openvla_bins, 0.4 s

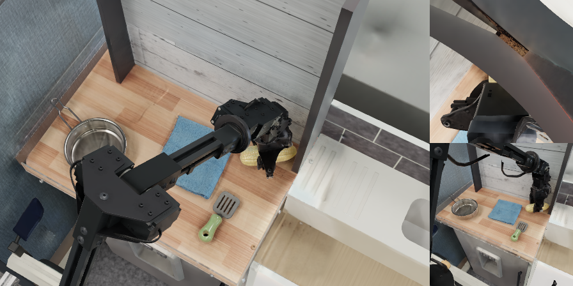R 75 16 917, 6 35 94, 17 92 -35, 31. Camera 859, 0 -43 -90

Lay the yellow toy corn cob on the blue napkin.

124 125 116 126 127 128 89
